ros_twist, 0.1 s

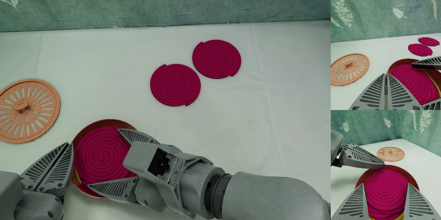R 378 174 47, 31 75 -59, 93 -38 0, 107. L 391 257 61, 81 -10 -58, -13 -99 -1, 3. Camera 272 59 538, 40 1 -92, 2 -100 -1

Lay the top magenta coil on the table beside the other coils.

right_twist: {linear: {x: 0.000, y: 0.000, z: 0.000}, angular: {x: -0.02, y: 0.02, z: 0.02}}
right_gripper: {position: 0.104}
left_twist: {linear: {x: 0.000, y: 0.000, z: 0.000}, angular: {x: 0.00, y: 0.00, z: 0.00}}
left_gripper: {position: 0.000}
